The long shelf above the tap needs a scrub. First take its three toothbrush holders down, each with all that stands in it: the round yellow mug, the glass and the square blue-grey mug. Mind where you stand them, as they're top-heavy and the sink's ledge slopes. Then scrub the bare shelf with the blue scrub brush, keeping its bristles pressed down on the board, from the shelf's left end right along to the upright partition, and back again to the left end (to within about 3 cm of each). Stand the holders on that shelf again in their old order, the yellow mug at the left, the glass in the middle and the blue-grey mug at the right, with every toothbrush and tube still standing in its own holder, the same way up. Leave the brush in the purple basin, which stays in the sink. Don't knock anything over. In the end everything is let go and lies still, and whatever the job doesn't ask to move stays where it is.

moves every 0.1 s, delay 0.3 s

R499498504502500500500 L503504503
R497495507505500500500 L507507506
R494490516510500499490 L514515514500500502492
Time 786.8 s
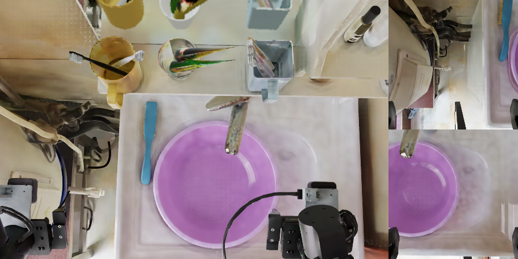C580 R548711246499588547600502499098 L426710247500588548600500500098

R491485521514500499490 L520520520501500502492
R493486518513500498495 L517519516
R495486517513501498490 L515521516499497503492
R495484519514502498490 L517523520500496503492
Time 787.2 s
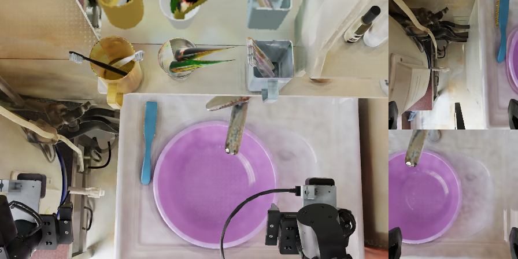C580 R547710249498586551600503500094 L428712249501588548600500498094

R494481520516502498500 L520527523499497503500
R494480520517502498491 L520529523499496503492
R495480520517502497491 L520528523499496504492
R496479519517502497495 L520528523499496504500
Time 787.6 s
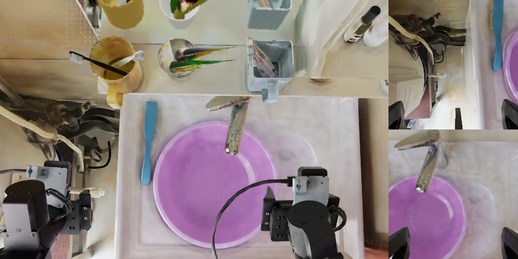C580 R543706257497577563600503502079 L436719256500587549600502495083

R496478518517502497490 L519528523500496504493
R496478518517502497490 L519528523500496504493
R496478518517501497500 L520528523500497504500
R496479517516501496492 L520528524500497504492
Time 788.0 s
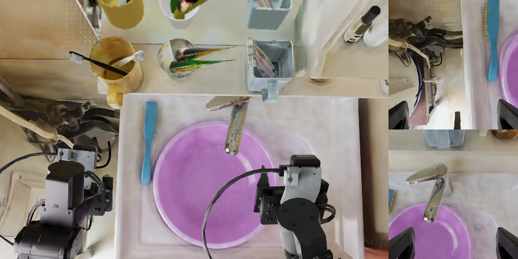C580 R538700267497562578600503502068 L445729265498588548600505494074

R496482515514501496492 L521529523500497504492
R495483515513501496500 L520528523500497504500
R497488511510502497500 L521529523500497504492
R498493508507502497500 L521528524500497504492
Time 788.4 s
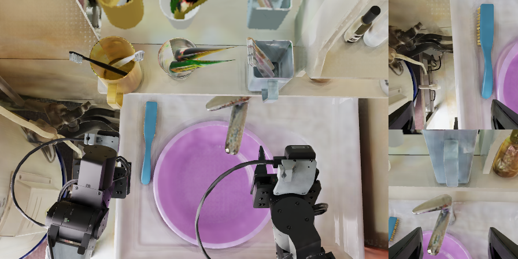C580 R535695274497548588600503502057 L452737272496588548599508493065

R499497507504501497500 L521524524501498504500
R499498505503501497500 L514511520503498502500
R500499503502501498500 L513502522505498501494
L512498522506497501494
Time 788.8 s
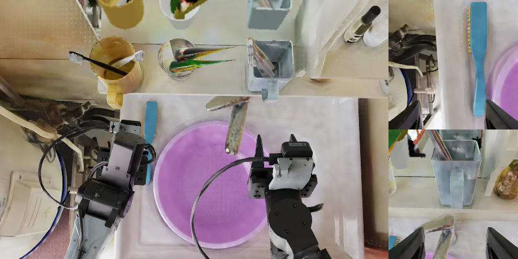C580 R533690279497536593600502502054 L461750279493589545599512492054

L514501522505498501500
L513504519504498501500
L510501518504498501500
L509498517504498501500
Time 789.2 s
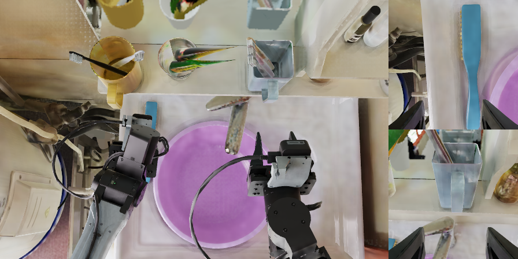C580 R533690280497535594600500503054 L465755283491589545599514492049

L507494515504498500500
L507495514505498500500
L507496514505498500500
L508498514504499501500
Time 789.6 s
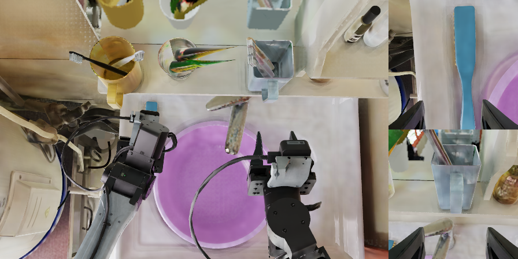C580 R533689280498534594600500502054 L467758285490589544599515492049

L508499514503499501500
L506496513504498500500
L505493512504498500500
L504492511504498500500
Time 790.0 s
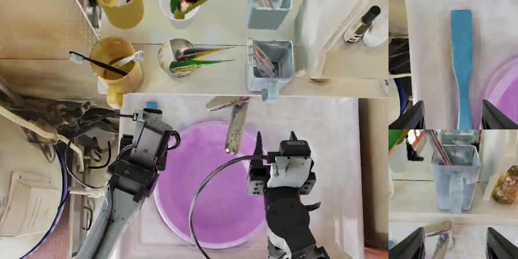C580 R533689280499534594600499501054 L469760287489589545598516492049

L504492511504499500500
L503493509504499500500
L503494509504499500500
L502495508503499500500
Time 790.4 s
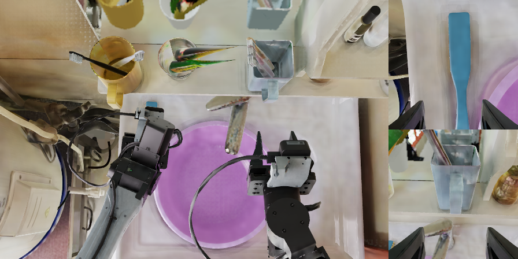C580 R533689280499534594600499501054 L469760288489589545598516493049

L501496505
L501498503
hold
hold
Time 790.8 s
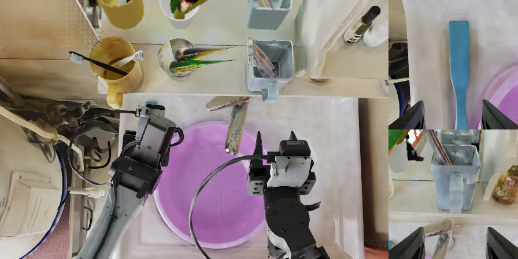C580 R533689280499534594600499501054 L470759290489588547598516493049

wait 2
R500502505 L500505503
R501504509 L501509506
R502511521500499501500 L502522512501499500500
R504516530500498501500 L502531517
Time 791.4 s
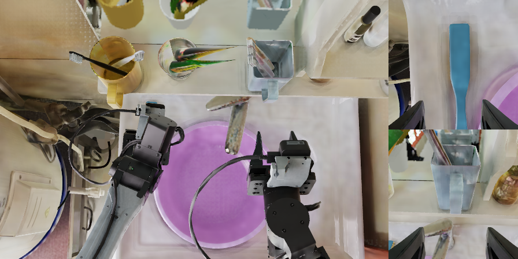C580 R533689280499533594600500501054 L470758290488587548598516494049

R505516525 L499528511500499501500
R504516527498497501500 L496531510
R503511532499497501500 L495532513499499502500
R503505525 L493528508498499502500
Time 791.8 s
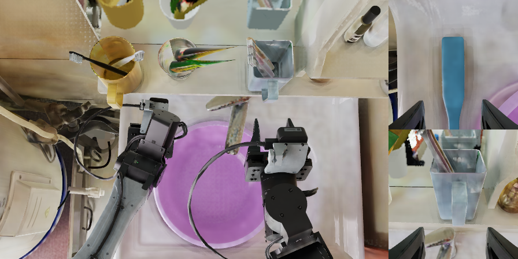C580 R533692287498532595600501502054 L472765296489586551599515495049

R501498523 L490526507497499502500
R501485521504498502500 L490518510
R503480520505499502500 L490516510
R504485516504499502500 L491516507
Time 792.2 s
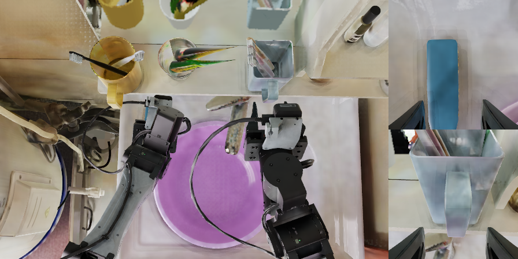C580 R533701296498537593600500503054 L473774299489586550599516495049

R503486510503499501500 L493509504
R504484505504499501500 L494503503
R504482503504500501483 L494500502500501501490
R504483502504500502483 L494500502500501501490
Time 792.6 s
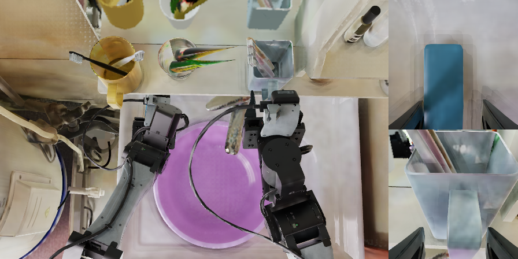C580 R532701301497536593600500503054 L472779302488586550599516497049

R504483502504500502492 L494501501499501501495
R504484502503500502500 L495501500
R504486502503500501500 L497501500
R502492501
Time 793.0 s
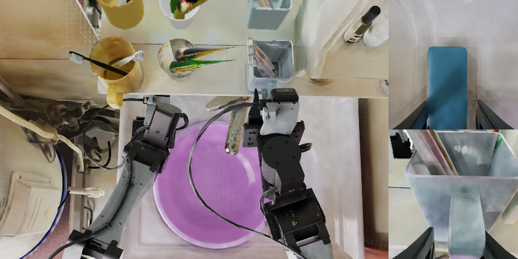C580 R532701302496536593600500504037 L471779302488586550599516497039

R501499500500500500464 L500501499499501500461
R500500500500500500464 L500501499499500500461
R500500500500500500484 L501501499500500500474
R500500500500500500484 L501500499500500500475
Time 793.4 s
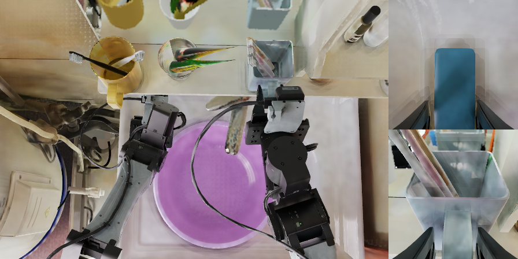C580 R533697303496533594600502504027 L470779303487586550598517496033

R500500500500500500484 L501501499500500500475
L501501499500500500475
R500496499 L500496498
R500492499 L499491497
R500482498 L497480495
R499474497 L495468493
